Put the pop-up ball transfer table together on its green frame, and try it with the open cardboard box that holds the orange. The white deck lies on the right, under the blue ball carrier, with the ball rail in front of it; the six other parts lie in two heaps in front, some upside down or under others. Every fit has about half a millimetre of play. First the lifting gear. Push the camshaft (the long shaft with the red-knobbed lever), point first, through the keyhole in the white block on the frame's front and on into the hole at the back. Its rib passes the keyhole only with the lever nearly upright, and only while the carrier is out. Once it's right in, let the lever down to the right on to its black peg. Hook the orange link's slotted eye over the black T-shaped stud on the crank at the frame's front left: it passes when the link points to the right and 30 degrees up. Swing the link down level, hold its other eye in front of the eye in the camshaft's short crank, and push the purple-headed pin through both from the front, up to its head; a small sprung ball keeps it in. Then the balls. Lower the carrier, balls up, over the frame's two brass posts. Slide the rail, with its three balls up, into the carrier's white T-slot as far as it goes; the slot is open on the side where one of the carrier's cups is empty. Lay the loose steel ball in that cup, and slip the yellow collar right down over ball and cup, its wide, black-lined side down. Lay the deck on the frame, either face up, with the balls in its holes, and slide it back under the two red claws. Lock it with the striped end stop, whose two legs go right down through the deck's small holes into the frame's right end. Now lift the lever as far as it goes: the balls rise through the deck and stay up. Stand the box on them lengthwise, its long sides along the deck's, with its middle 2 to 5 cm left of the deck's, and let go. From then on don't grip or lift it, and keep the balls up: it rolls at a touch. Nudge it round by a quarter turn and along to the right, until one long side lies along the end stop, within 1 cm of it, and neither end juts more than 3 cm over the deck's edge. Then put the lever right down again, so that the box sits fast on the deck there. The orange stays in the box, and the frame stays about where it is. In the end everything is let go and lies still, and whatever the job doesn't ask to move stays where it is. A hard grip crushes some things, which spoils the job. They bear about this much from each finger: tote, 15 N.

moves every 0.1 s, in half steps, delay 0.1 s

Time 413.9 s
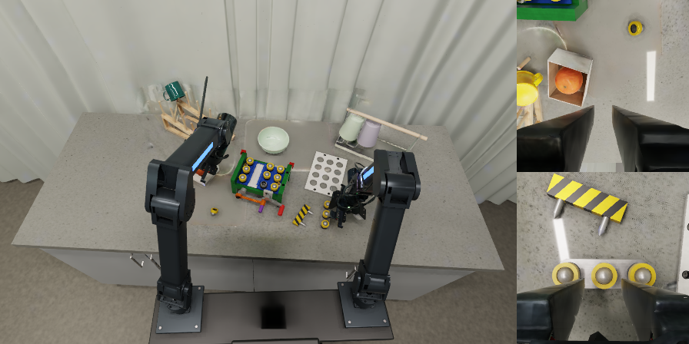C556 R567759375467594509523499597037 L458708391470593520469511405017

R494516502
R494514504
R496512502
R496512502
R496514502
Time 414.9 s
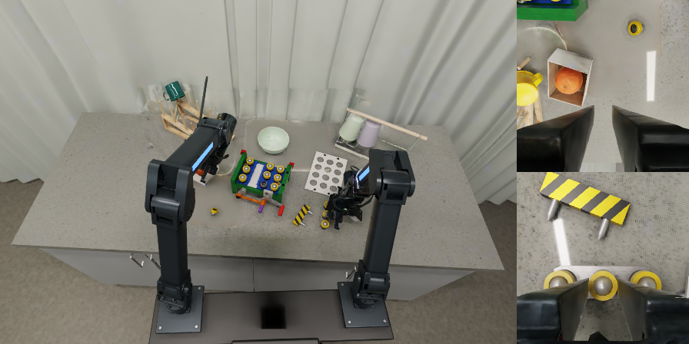C556 R565763376467594509523499597029 L458708391470593520469511405017

R502502500500500498473
R500502500
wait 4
R502492498
R502484498
R498466500
R494446504
R476426507
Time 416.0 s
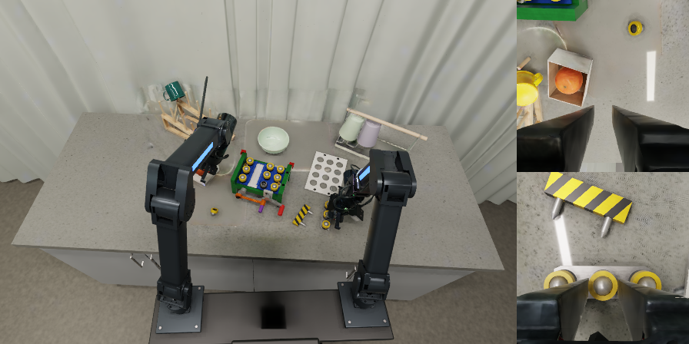C556 R565760375469595508523500597029 L458708391470593520469511405017

R460418506
R436406507
R425400510500504504490
R413404512502506504490
R411416510502506504490
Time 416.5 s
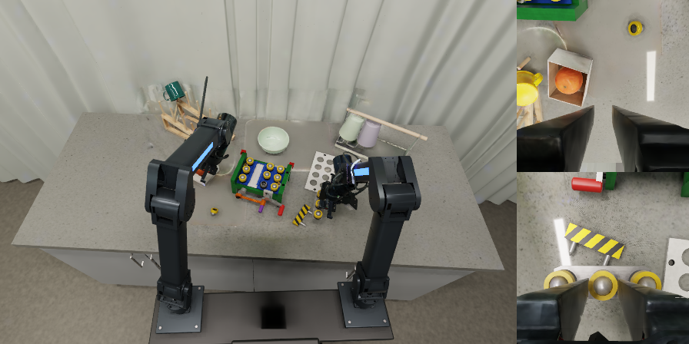C556 R553741377469595509522498597029 L458708391470593520469511405017

R413444510500506504490
R419468512500506506490
R423480512502506506490
R451488510502504504490
R447488513502504506490
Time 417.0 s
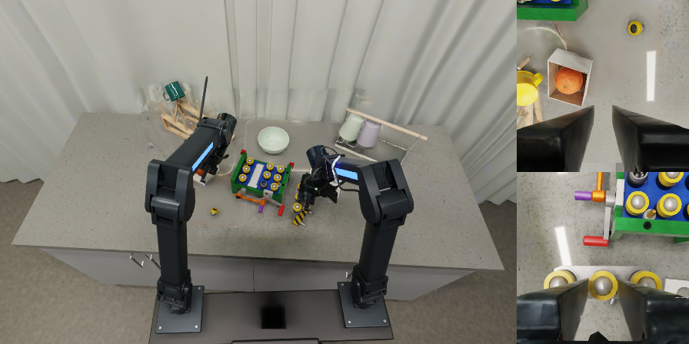C556 R534732378468594509525499597029 L458708391470593520469511405017

R437490517502504506490
R415490516502502508490
R439490513502502506490
R441490513502504506490
R433490517502506506490
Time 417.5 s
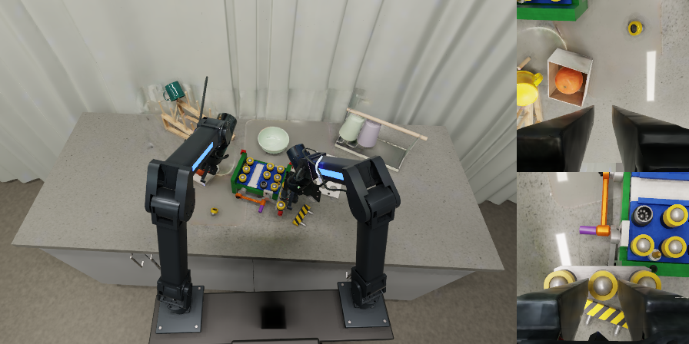C556 R521732379467594510526499597029 L458708391470593520469511405017

R417490514502504510490
R439490513502502508490
R441490513502502508490
R429490515502504508490
R415490514502502510490
